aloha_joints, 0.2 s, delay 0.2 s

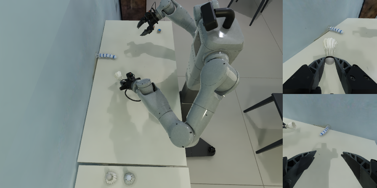R joints -111 -66 137 -114 -2 38 69, 361 -408 132, 75 30 -59, 38 -93 2, 79. L joints 51 -40 -20 -111 -50 28 11, 450 9 71, 59 -57 -57, -76 -64 -14, 24. Camera 300 618 982, 3 -49 -87, -100 -5 0
[0.890, -0.701, -0.349, -1.941, -0.881, 0.486, 0.187, 0.31, -1.929, -1.159, 2.398, -1.998, -0.037, 0.663, 1.212, 1.00]

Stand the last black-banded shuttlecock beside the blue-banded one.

[0.911, -0.342, -0.434, -2.025, -0.551, 0.412, -0.175, 0.28, -1.929, -1.159, 2.398, -1.998, -0.037, 0.663, 1.212, 1.00]
